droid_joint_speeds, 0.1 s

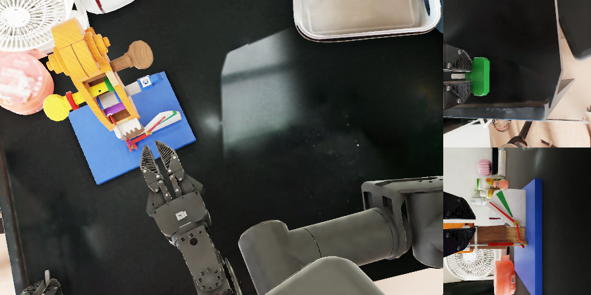R joints -13 -20 69 -125 143 -21 86, 365 40 121, 94 -3 -35, 3 100 0, 13. L joints -82 98 -111 -140 -83 -40 -34, 251 310 35, 32 -10 -94, 33 94 1, 15. Camera 190 1 928, 16 -8 -98, -46 -89 0

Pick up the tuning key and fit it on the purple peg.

[-0.04, -0.23, -0.51, -0.71, -0.88, -0.58, 0.29, 0.88, -0.08, -0.17, 0.09, -0.14, 0.31, -0.03, -0.53, 1.00]
